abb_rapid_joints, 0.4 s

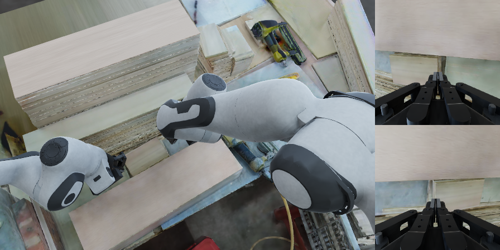R joints 22 53 3 -97 41 155 104, 609 -27 132, 3 36 -93, -32 89 34, 1. L joints 31 55 -34 -120 58 169 71, 551 172 133, 14 -29 -95, -27 91 -32, 1. Camera 156 48 1097, 45 -13 -88, -27 -96 0
T_ROB_R: MoveAbsJ [21.7,53.1,3.2,-96.9,41.1,154.8,103.6], vmax, fine, tool0;
T_ROB_R: g_MoveTo 1.2;
T_ROB_L: MoveAbsJ [30.5,54.6,-34.4,-119.6,58.0,169.1,71.3], vmax, fine, tool0;
T_ROB_L: g_MoveTo 1.4;

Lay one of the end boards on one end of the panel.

T_ROB_R: MoveAbsJ [22.1,60.3,2.6,-87.8,39.8,153.4,104.5], vmax, fine, tool0;
T_ROB_R: g_MoveTo 0.4;
T_ROB_L: MoveAbsJ [29.9,61.4,-34.0,-112.6,57.1,168.2,75.6], vmax, fine, tool0;
T_ROB_L: g_MoveTo 0.0;
